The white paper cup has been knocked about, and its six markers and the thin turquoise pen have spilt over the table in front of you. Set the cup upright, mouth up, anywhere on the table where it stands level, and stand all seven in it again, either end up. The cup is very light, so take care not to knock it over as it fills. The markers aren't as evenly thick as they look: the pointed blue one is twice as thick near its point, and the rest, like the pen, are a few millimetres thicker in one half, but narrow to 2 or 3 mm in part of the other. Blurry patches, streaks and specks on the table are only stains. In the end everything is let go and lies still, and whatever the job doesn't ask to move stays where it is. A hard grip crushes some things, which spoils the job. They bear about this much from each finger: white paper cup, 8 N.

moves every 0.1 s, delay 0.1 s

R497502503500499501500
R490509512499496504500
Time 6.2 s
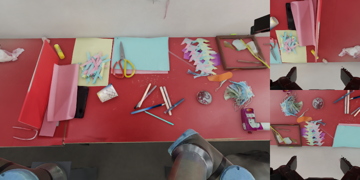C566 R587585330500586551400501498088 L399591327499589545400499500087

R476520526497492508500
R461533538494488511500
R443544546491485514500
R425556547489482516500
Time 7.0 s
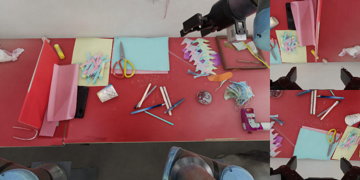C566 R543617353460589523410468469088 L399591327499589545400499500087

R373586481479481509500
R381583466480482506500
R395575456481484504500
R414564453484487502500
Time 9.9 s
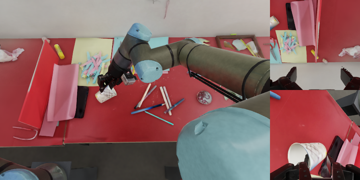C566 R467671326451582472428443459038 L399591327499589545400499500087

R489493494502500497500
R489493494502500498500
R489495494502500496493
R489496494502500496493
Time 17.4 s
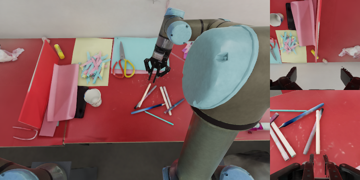C566 R523686346476583450410500544020 L399591327499589545400499500087

R500507500
R500506499
R497503495
R495502490
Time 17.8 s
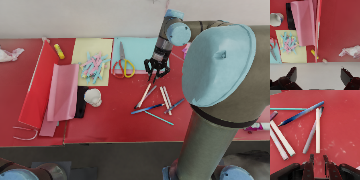C566 R523688346476583450410500544020 L399591327499589545400499500087

R493501487
R494500488
R494500490
R495499491
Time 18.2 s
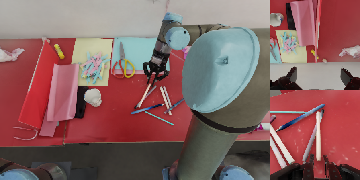C566 R521688342475583450410500544021 L399591327499589545400499500087

R495500492
R495500492
R495500493
R496499494
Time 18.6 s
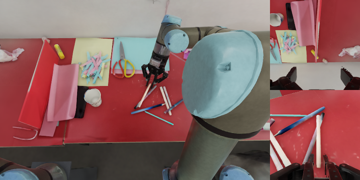C566 R519688339476583450410500544021 L399591327499589545400499500087

R498500496
R499500498
hold
R499499500500500500480
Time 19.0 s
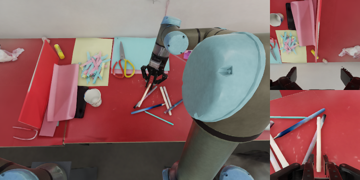C566 R519688337476583450410500544021 L399591327499589545400499500087

R499500500500500500480
R499500500500500500481
R499500501500500500490
R500500501500500500490
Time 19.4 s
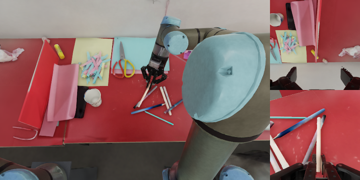C566 R519688337475583450410500544011 L399591327499589545400499500087

R500500501500500500490
hold
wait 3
R500494500
R500488500
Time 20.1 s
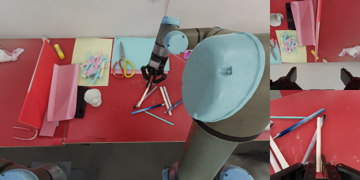C566 R519688337475583450410500544011 L399591327499589545400499500087

R500483500
R500486500
R500492501
R500497501
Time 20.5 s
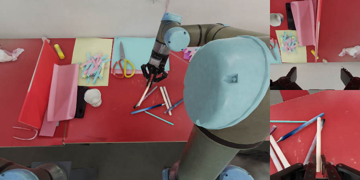C566 R519684337476583449410500544011 L399591327499589545400499500087

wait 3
R497498501502499501490
R489496504506496505490
R476491508513491510490
R463485511520485515490
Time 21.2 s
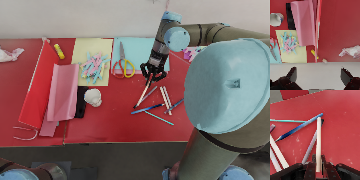C566 R516682338474584453409495541011 L399591327499589545400499500087

R452477512527480519490
R444468511532476522490
R438459508536473524490
R434450502539469524490
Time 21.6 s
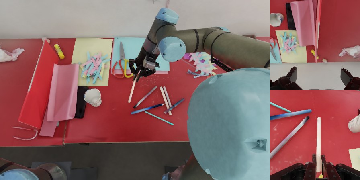C566 R499674343462589475407463510011 L399591327499589545400499500087

R433443494541467524490
R436437485543466522490
R441434477542468521490
R448435470540469518490
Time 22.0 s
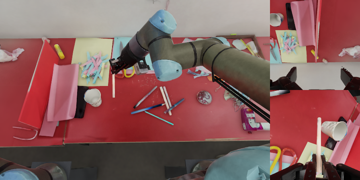C566 R476653340441581500430449451011 L399591327499589545400499500087

R456440466536473516490
R465449467531477513490
R475461472524483510490
R485476481515489506490
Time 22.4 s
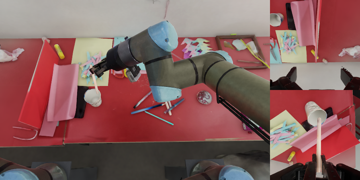C566 R460633329425565510461468414011 L399591327499589545400499500087

R494490490506495502490
R498498497
hold
hold
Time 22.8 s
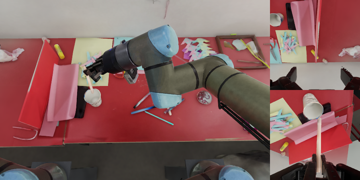C566 R458628325422562510468475409011 L399591327499589545400499500087

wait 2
R498505501
R496511502
R494515503
R494516502501500500490
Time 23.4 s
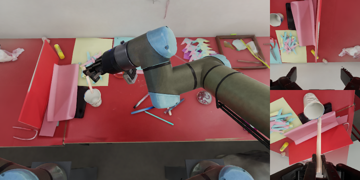C566 R457630326422562511468475408011 L399591327499589545400499500087

R494516502
R494516502501499499490
R494516503
R494515503
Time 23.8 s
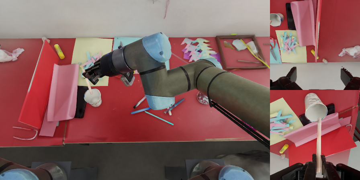C566 R455636327422562511468477408011 L399591327499589545400499500087

R494516503
R494516502
R494516502
R494515502500499499490
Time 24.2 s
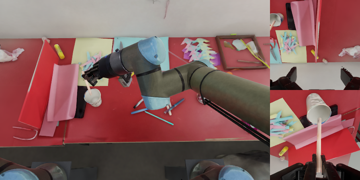C566 R452641328423562511469477408011 L399591327499589545400499500087

R496516501
R498517500
R500517499
R500518499
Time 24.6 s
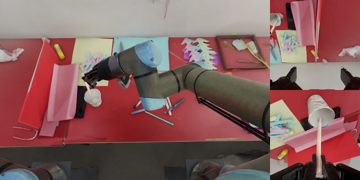C566 R451647329423563510469477408011 L399591327499589545400499500087

R500513499
R500514500
R501513499
R501515500
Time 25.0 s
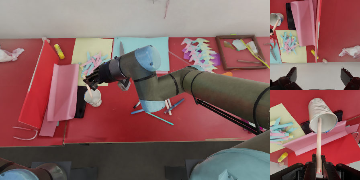C566 R451652328423563510469477408011 L399591327499589545400499500087

R501513499
R500512500
R500511500
R500510500
